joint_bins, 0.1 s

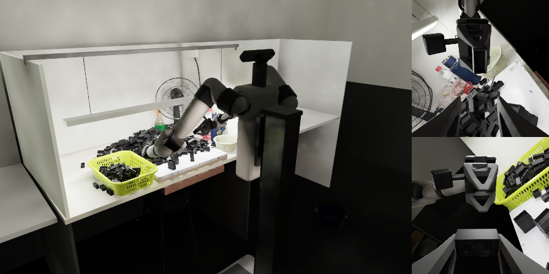R joints -35 43 -48 -83 66 21 -69, 444 -31 191, -9 99 -5, 72 3 -69, 41. L joints -20 35 -30 -70 13 -68 -57, 448 67 188, 3 -100 -8, -69 3 -72, 37. Camera -848 990 753, 72 -60 -34, -64 -77 0

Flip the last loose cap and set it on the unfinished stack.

129 127 129 129 129 128 128 102 130 127 128 127 128 129 129 107
